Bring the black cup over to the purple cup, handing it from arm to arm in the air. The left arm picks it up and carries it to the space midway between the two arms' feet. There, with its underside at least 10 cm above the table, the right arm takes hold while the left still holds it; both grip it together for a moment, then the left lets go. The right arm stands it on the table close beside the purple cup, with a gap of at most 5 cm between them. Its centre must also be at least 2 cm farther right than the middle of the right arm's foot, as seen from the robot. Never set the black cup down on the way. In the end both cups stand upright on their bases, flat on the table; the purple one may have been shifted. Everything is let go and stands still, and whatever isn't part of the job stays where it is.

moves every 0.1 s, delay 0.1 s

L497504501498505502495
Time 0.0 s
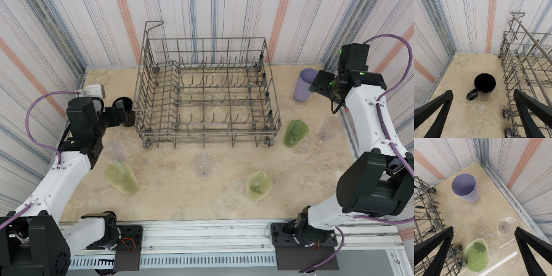C561 R602656382525578557585510448091 L419661375493542591599494510092

L493509501496510504495
L490515502494517506490
L490518503492523507492
L495518503492528508489
L499513504493531508493
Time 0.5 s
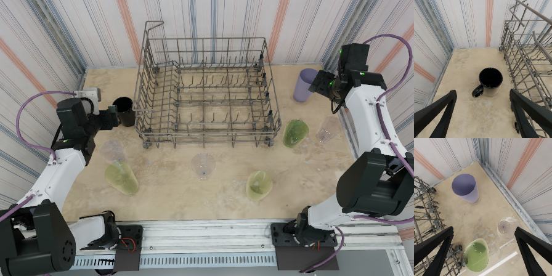C561 R602656382525578557585510448091 L412669375503551586600499497077

L499508505495532507489
L497508504496533505492
L496511501496533504488
L497514499495534503492
L503517498495534504500
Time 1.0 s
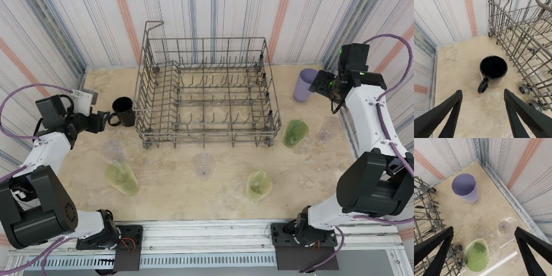C561 R602656382525578557585510448091 L407675377523559578595503469061

L507520498495534504500
L500520493496532500500
L490517490497530497500
L489510488499522495500
L493506488501520493500
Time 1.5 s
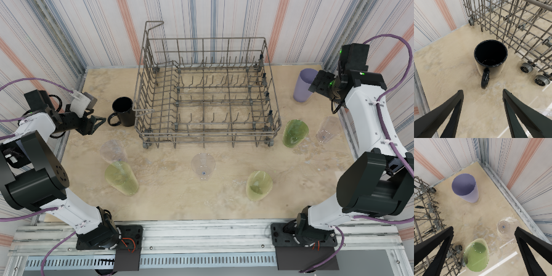C561 R602656382525578557585510448091 L401683379543565562580505440059

L498504488501518491500
L495503492501516489500
L495504491500513489500
L502500490500510490500
L508499493500508491500
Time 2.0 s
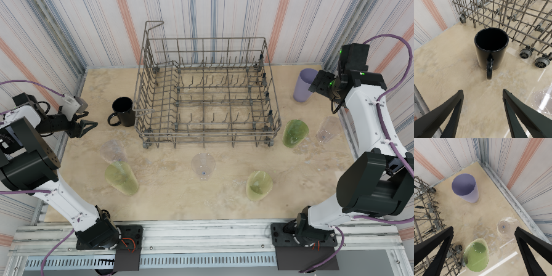C561 R602656382525578557585510448091 L394688378555564554568503427059

L511499496500506491500
L510501499500505491500
L510503501499504491500
L511503502499504491500
L511502502500503491500
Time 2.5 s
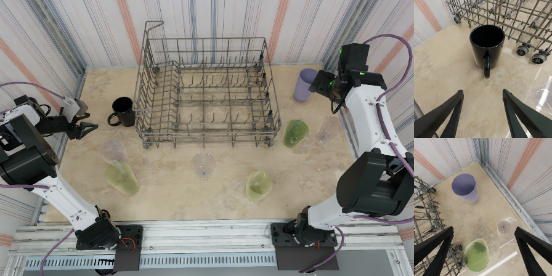C561 R602656382525578557585510448091 L395690378559563551564502424059

L510499500500503491500
L509497500500502492500
L509496500500502493500
L509496500500502493500
L509496500500502493500
L509496500500502493500
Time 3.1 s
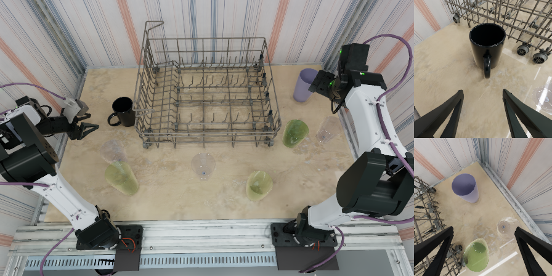C561 R602656382525578557585510448091 L395691378560562551564501423059

L508496499499502493500
L507497498499501495500
L505498498499501497500
L504499498
L502500499
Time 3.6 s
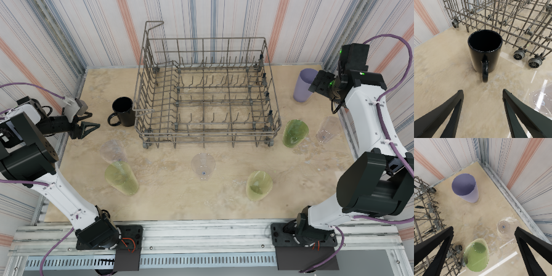C561 R602656382525578557585510448091 L397690378564558550563498422059

hold
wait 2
L504506503
L510511507
L517518512500501500500
L519523514
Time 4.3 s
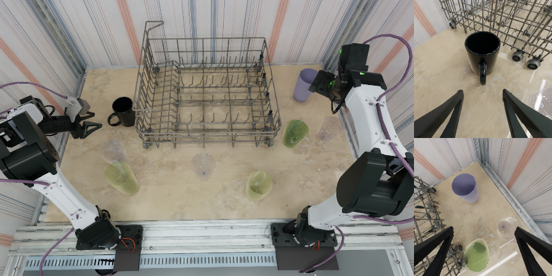C561 R602656382525578557585510448091 L400691379566558549561497421059

L512519513
L508518513
L505516513
L506517512501498501500
L505517511
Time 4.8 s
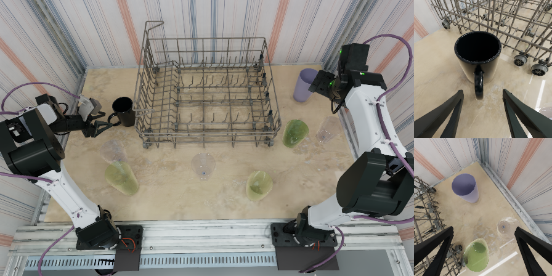C561 R602656382525578557585510448091 L407695383567557547559496420059

L503515509
L502513508500497502500
L502512507500497502500
L502513507500498502500
L502514507500498502500
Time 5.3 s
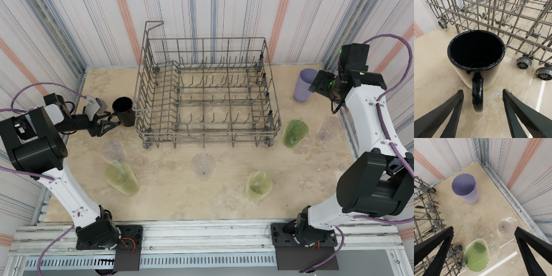C561 R602656382525578557585510448091 L410698385568557547559496419059

L500513506500497502500
L498511504500497502500
L496509503500497502500
L495508503500497503500
L496508502500498503500
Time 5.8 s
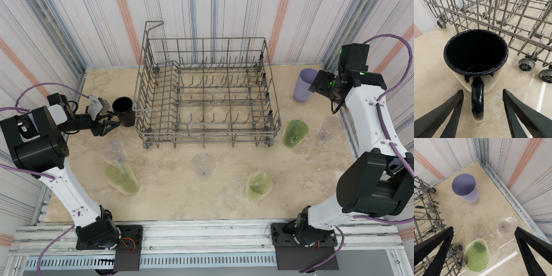C561 R602656382525578557585510448091 L411699386568556547559496419059

L496508502499498503500
L496508501499498503500
L497507501
L498505500
L499502501
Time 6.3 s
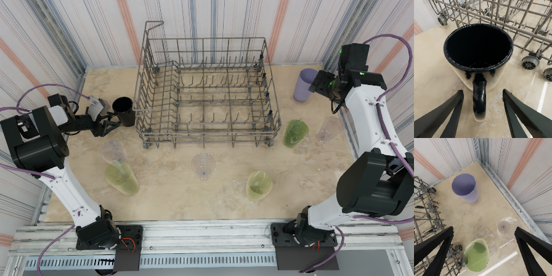C561 R602656382525578557585510448091 L410701387566558548561496421059

hold
hold
hold
L500499500500500499460
L500499500500500499460
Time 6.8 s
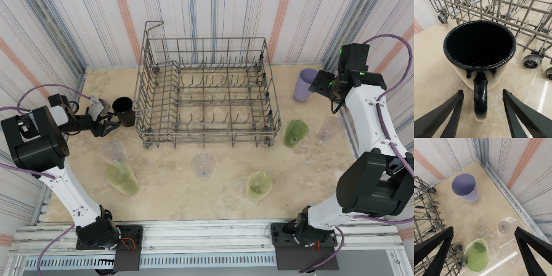C561 R602656382525578557585510448091 L410702387565559548561497421050

L500499500500500499460
L500499500500500499480
L500499500500500499488
L500499500501500499488
L500499500500500499488
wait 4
R495499496500498499500 L499484498
R490499493499495499500 L499469496501499500490
R489498491499495499500 L500464496
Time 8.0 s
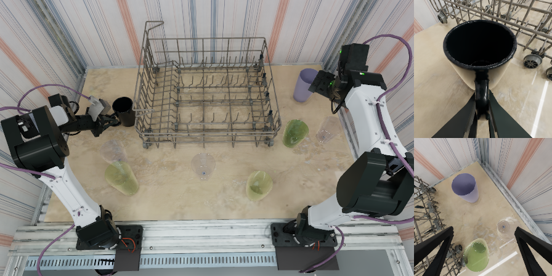C561 R602656382525579556585510448091 L410702387565559548561496421013

R486493489500492498500 L500451491501498500490
R481489486500490497500 L497438489503496501490
R479489484500489497500 L495426487505495501490
R482491486500491498500 L494432491508495501490
R483495485498491498500 L495436486507494500490
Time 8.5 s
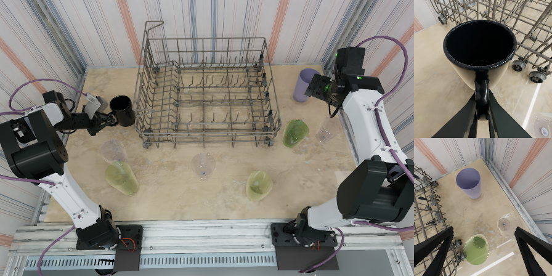C561 R597655379523578558589508454091 L410693382564561547564492423013

R482496483498490498500 L496441481506493500490
R478496481497489498500 L497439474505492500490
R482495483498491498500 L498448477505494500490
R480494483498490498500 L500451474505494500490
R479496481497488498500 L501455470504493500490
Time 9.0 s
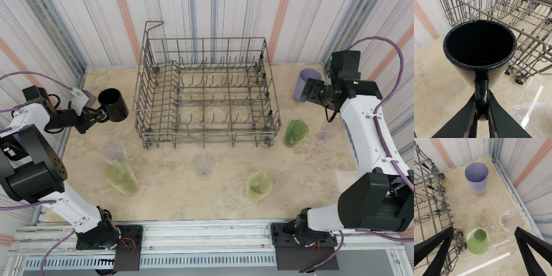C561 R592654376520578559592505462091 L408678376559561553570495429013

R479497480497488498500 L501458470504493500490
R475496478497487498493 L502455466505493501490
R472495476497485498493 L503455464505493502490
R469496473497483498494 L505458459504493502490
R469496472497483497500 L506460456504492502490
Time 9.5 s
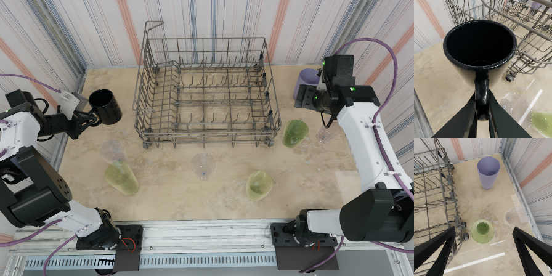C561 R583653371514579560597502475084 L407668365553562558576495436013

R469496471496483497495 L508464455504493503490
R469497471496483497500 L510468453504493503490
R470498471496483497495 L513471453503494503490
R471499470496483497500 L515474453503495503490
R471498470496482498500 L519477454504497504490
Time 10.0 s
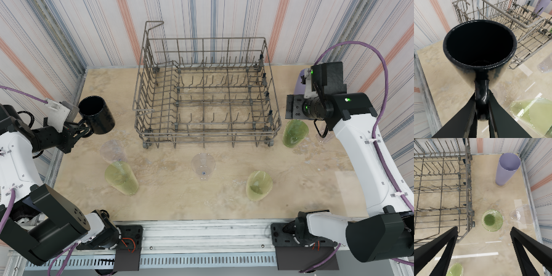C561 R571651363504580560600498495077 L409658348545563564583496445013

R472498470496482498500 L521480454504498504490
R472499470496483498494 L527482455503500505490
R472500469496483498494 L531483457502501505490
R472500469496482497494 L538486461502504504490
R473500469496482497500 L542489465501506503490
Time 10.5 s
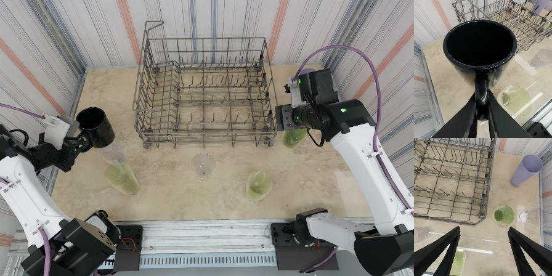C561 R559649355494581559599496516071 L415652333539565566586501449013

R473499469496483498495 L546492471500509502490
R474498469496483498500 L549495475500512502490
R475497469496483498495 L551497479499514500490
R475496470497483498500 L549498482499513498490
R475494470498483499500 L545499485500513497490
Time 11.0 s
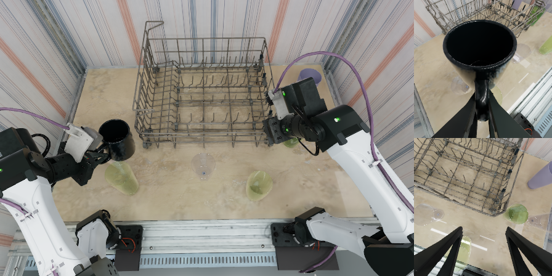C561 R548650346484583553593494536064 L433650323547568557576501435013

R475491471498483499500 L542499489502512496490
R476489471499483500494 L538498493505512496490
R476488472499483500494 L537497496507512496490
R475488473499483500494 L537496497509512496490
R475487473499483500500 L537495498511512495490
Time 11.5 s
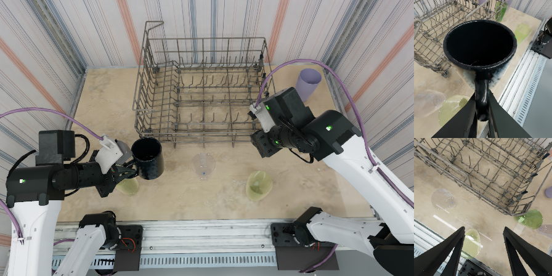C561 R536650336476585546583494556057 L451655314563569535557490418013

R475488473499483500495 L536494498513510494490
R475490473498483500500 L536493499514509493490
R475493473498483500500 L536492499515507492490
R475493473498483500500 L537491500516506491490
R475492473498483500500 L538490501517504491490
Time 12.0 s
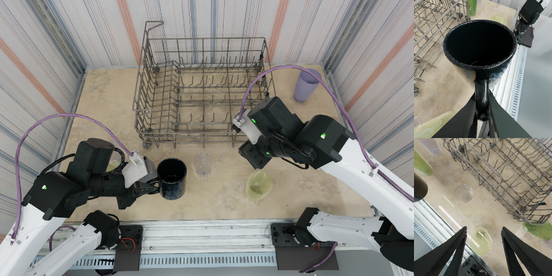C561 R525648327466586539569494572052 L465663304569570516536486408013

R475491474498483500500 L539489502517503489490
R476492475498484499500 L540488506516500488490
R478493476498485499500 L539486511516498486490
R483494480498487500500 L535481516515496485490
R486494482498489500500 L534479518514496484490
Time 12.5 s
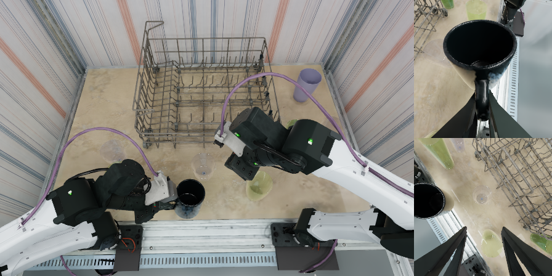C561 R515647318460586531554495584052 L475673295568573508522490403013

R487493484499489500500 L532476518514496483490
R486493484499489500500 L531474516513498483490
R488494485499490500500 L529473515513498483490
R491494487499492500500 L525469516513497483490
R492493488499493501500 L522468516512497483490
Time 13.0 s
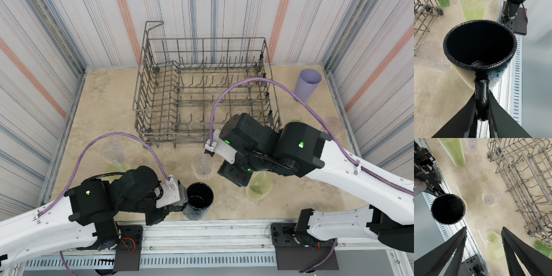C561 R510648314458587526545495589052 L481677295567574508521491403013

R492493489499493501500 L519466516512496483490
R491493489499493501500 L518466516511497483490
R490493489499493501500 L517467516511497484490
R493493491500494501500 L517467515511497484490
R495492493500495501500 L516469514511497485490
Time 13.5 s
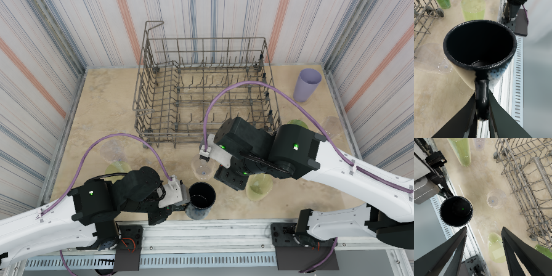C561 R507648311457588523540496592052 L482677296568573509521493403013

R497492495500496502500 L514472512509498486490
R497492496500497502500 L513477509507499489490
R497493496500497502500 L511484505504500492490
R498492496500497502500 L508488504503500494490
R498493496500497501500 L506492502502500496490
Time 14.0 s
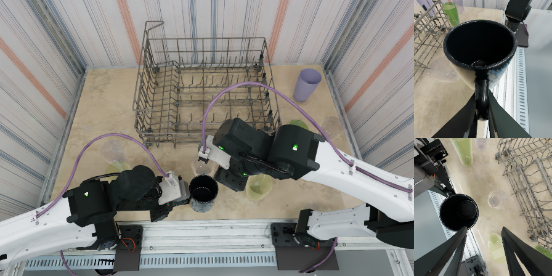C561 R507648311457587522538496592052 L485671299575565516523497403013

R499495497 L504495501
R501499498 L502497500
R502502499
R502503499
R501502500
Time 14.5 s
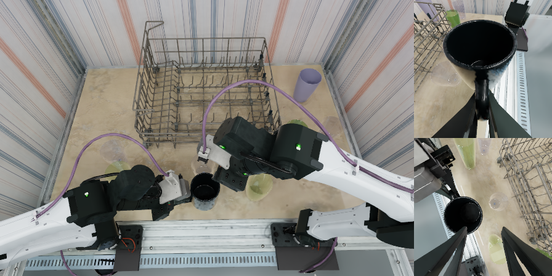C561 R506646310455587521536496593052 L486670299576562517523498403013

hold
hold
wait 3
R497505500499501502500
R495511499499501503500
R490519500499500505500
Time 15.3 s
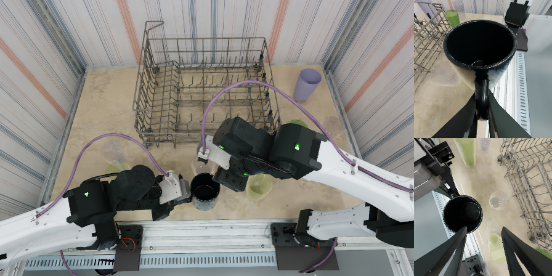C561 R506646310456587521536496593052 L486670299577562517523498403013

R486524500499500506500
R483521502500501508500
R481513503500501509500
R481509504501501509500
R484506503500502509500
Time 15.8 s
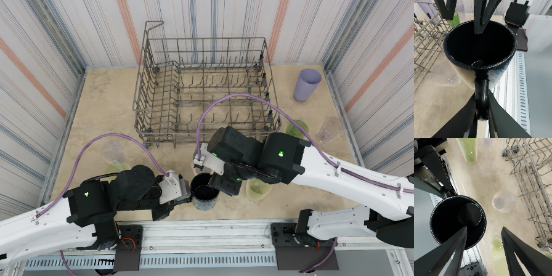C561 R503656310455587519535498594052 L486670299577562517523498403013

R486508503500502507500
R488508502500502505500
R489508503500502504500
R489510503499502504500
R490513503499502503500
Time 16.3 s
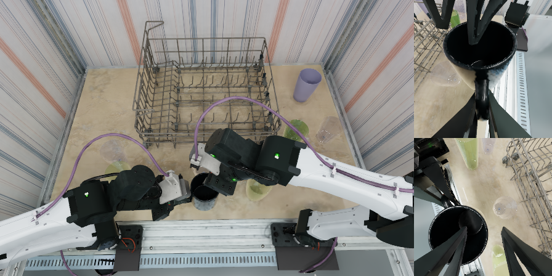C561 R500657310451585519535498594052 L486670299577562517523498403013

R491514503499502502500
R492510503499502502500
R493508502499502502500
R495506501499502502500
R496506501499502502500
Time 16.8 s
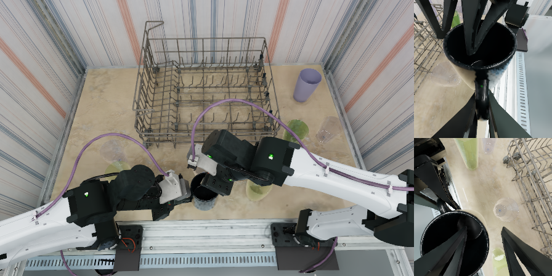C561 R498659311451585519534499594052 L486669299577562517523498403013

R496506501499502502500
R496506501499502502500
R497505501499502502500
R498503500
hold
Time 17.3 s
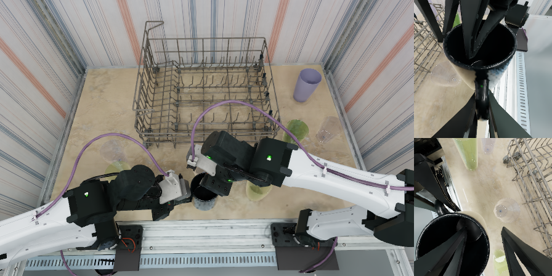C561 R497660311450585519536500593052 L486669299577562517523498403013

hold
hold
hold
R501500500500500500460
R501500500500500500460
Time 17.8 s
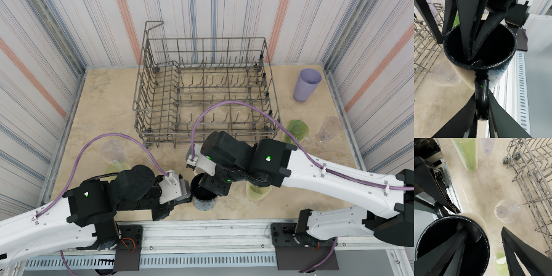C561 R497660311450584520537500593042 L486669299576562517523498403013

R501499500500500500467
R502500499500499499487
R502499499500499499487
R502499500500499499487
hold
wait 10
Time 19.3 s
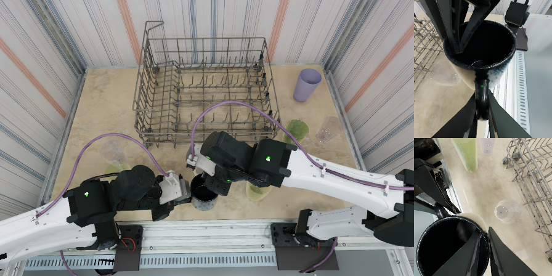C561 R497660311449584520537501593014 L486670299576563517523498403013

hold
hold
hold
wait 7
L500501500500500500540
L500501500500500500540
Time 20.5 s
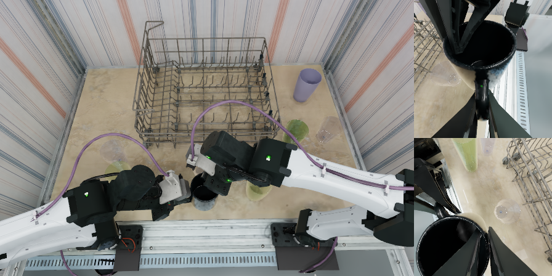C561 R497660311450585519536500593013 L486669299577562517523498403017

R498499500500501501489 L498503499500500501536
R493495504502504505489 L495512498498500505508
R491494506502504506489 L493515497497500506500
R491494506502504506490 L493515497497500506500
R492494506502504505490 L493514497497501506500
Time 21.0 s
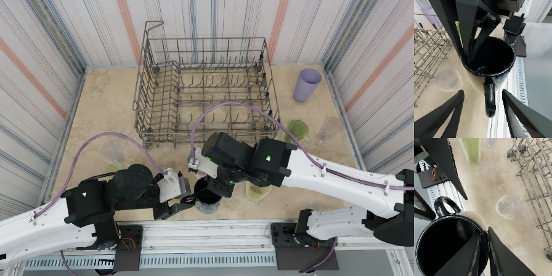C561 R499662310453587516533500594012 L488666300580557518523499403057

R494495505502504504490 L494515497497501506500
R496497504501503503490 L491509496498501505500
R498499503 L489502496499501503500
L486496496
L485489497
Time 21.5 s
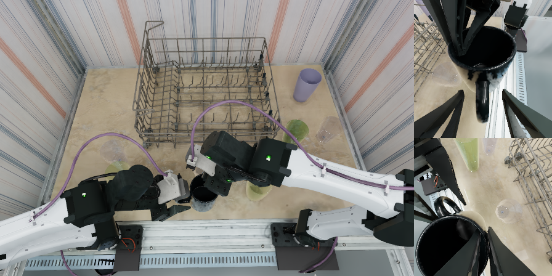C561 R497660311449584518536502593012 L485668299577562517523498403057

R502502500 L483483499
R502502500 L483479500
R511496503500502498490 L481479503
R519490506500504498490 L481479504499504500500
R530484512499507497490 L482481505499505500500
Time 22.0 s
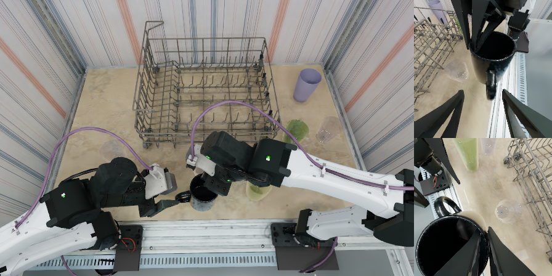C561 R497660311449584519536501593012 L478662302577561521527499404057

R539479515499510496490 L484483504499507500500
R543477518499511495490 L486485504498508501500
R542475518499510495490 L488486505498509501500
R542477518499509495490 L490487504498510500500
R543479518499508495490 L492488502498510499500
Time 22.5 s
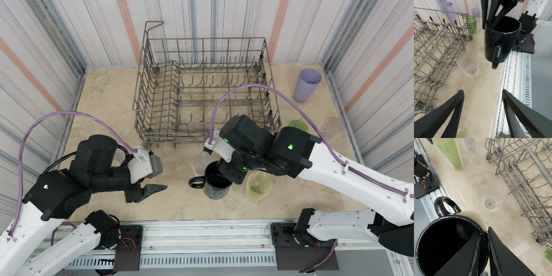C561 R509654319454585526550501586012 L470655310575562524531500405057

R543482517499507495490 L494489499498510498500
R542482516499507495490 L497489497498509497500
R540481514499506496490 L500492494498508497500
R539481513498505496490 L502494492498507497500
R538482512498505497490 L503496491498506497500
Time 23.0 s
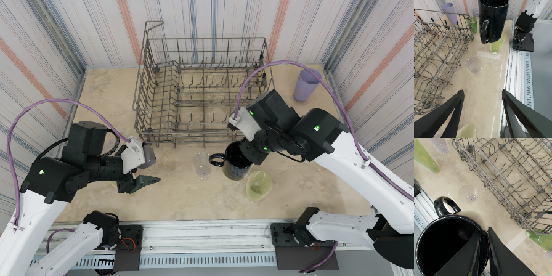C561 R525648330464586535565497576012 L467652313575562521527500404057

R537483511497504498490 L503496493498505498500
R535485510497504498490 L503496494498504498500
R534485510496503499490 L503496495498503498500
R532486512496503499490 L503497496498502498500
R531488513495504499490 L502498497
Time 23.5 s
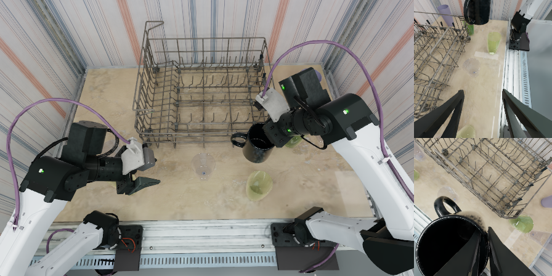C561 R542641340471586543577494563012 L467651312576562518523499403057

R528490515495504500490 L501499499
R527491515495504500490
R527490516495504501490
R526489517496504502490
R526490518496504502490
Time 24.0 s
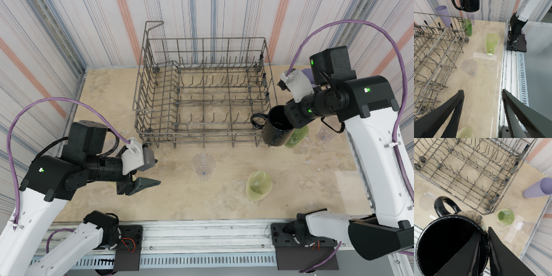C561 R556636350480586547586493550012 L468651311577561516522498403057

R525491518496504502490
R525492518496504503490
R525493519496504503490
R525494519496505504490
R525495520496505504490
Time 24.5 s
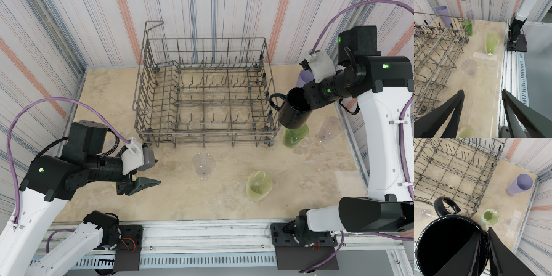C561 R570632361487585551593492537012 L468651311577561516522498403057

R525497521496505504490
R525499522496505504490
R524502522496505504490
R524504523496506504490
R524508524496506504490
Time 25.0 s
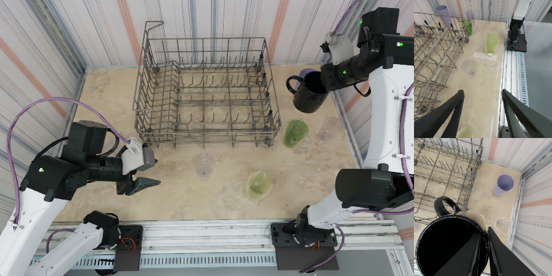C561 R584630372494585553597492523012 L468651311577561516522498403057

R524511525497507504490
R523516526497508504490
R523518529497509504490
R521519534499509502490
R521521536500509501490
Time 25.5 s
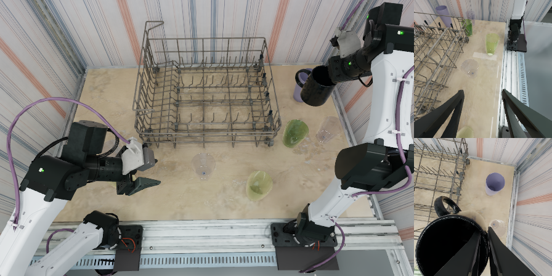C561 R593636382497587550599495513012 L468651311577561516522498403057

R519524535500509500490
R517525534500509500490
R513518526501507500490
R509518523501506501490
R506517520500505501490
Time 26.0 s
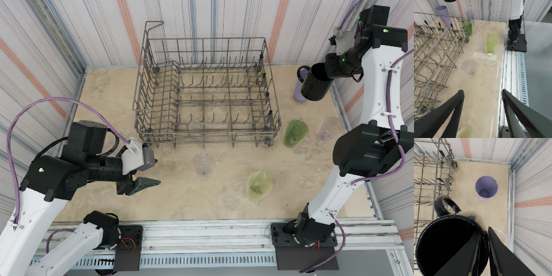C561 R599644393503587549600495504012 L468651311577561516522498403057

R504521520499505501490
R504525517497504501490
R502524515497503501490
R499520512497502501490
R498519511497501502490
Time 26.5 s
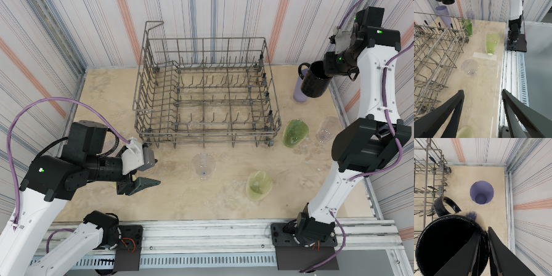C561 R601648398506586551600495498012 L468651311577561516522498403057

R497519510497501502490
R498519510497501502490
R498518509497501501490
R498518508497501501490
R498517506497500501490
